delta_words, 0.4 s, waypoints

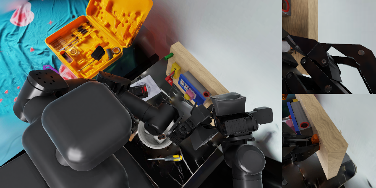R 284 829 353, 0 81 58, 17 57 -80, 11. L 313 886 385, 80 16 58, 59 0 -81, 13. Camera 1086, 0 89 45, 100 0 0

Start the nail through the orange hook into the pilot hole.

R right 3 down 2 away 4 tipaway 0 close 11 L right 1 away 1 close 13
